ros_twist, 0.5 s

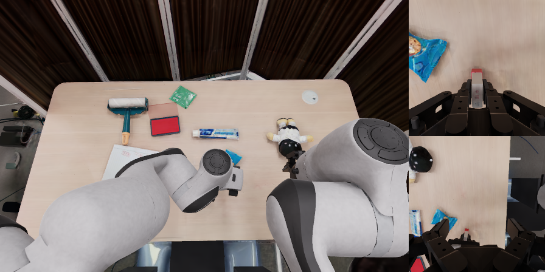R 333 -259 306, -1 0 -100, -100 1 1, 85. L 384 -71 46, 0 0 -100, -99 15 -1, 15. Camera 233 -38 891, 39 0 -92, 0 -100 0

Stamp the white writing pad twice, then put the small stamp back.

right_twist: {linear: {x: 0.000, y: 0.000, z: 0.000}, angular: {x: 0.00, y: 0.00, z: 0.00}}
right_gripper: {position: 0.085}
left_twist: {linear: {x: 0.001, y: 0.000, z: 0.023}, angular: {x: 0.00, y: 0.00, z: 0.00}}
left_gripper: {position: 0.068}
